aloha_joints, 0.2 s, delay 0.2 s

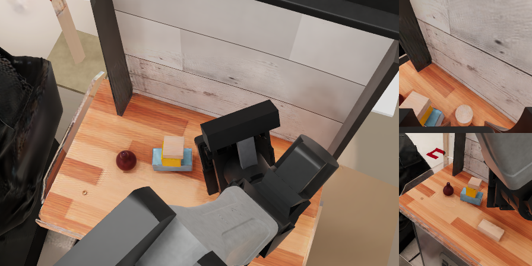R joints -27 101 41 4 -53 -49, 352 -48 41, 66 56 -50, 65 -76 0, 50. Camera 70 -104 788, 37 13 -92, 32 -95 0
[-0.466, 1.761, 0.716, 0.077, -0.924, -0.862, 0.67]

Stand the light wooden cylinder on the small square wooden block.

[-0.415, 1.814, 0.707, 0.189, -0.894, -0.786, 0.67]
